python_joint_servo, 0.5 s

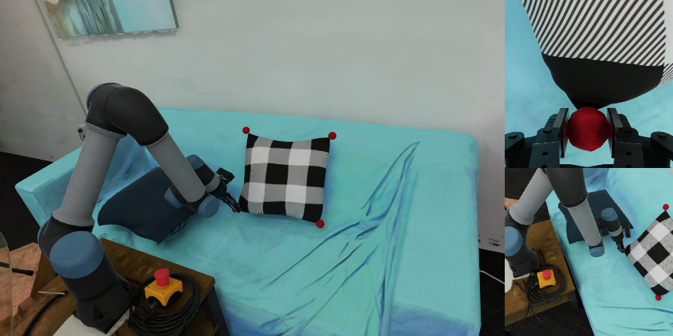R joints -196 -48 122 -187 -101 6, 580 -75 59, 32 -29 -90, -43 -89 14, 29. Camera -280 -764 905, 71 47 -52, 47 -87 -15
arm.servo_j([-3.419, -0.843, 2.131, -3.262, -1.767, 0.103])
arm.gripper.move(0.029)

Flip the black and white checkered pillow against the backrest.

arm.servo_j([-3.516, -1.054, 2.356, -3.348, -1.895, -0.152])
arm.gripper.move(0.000)
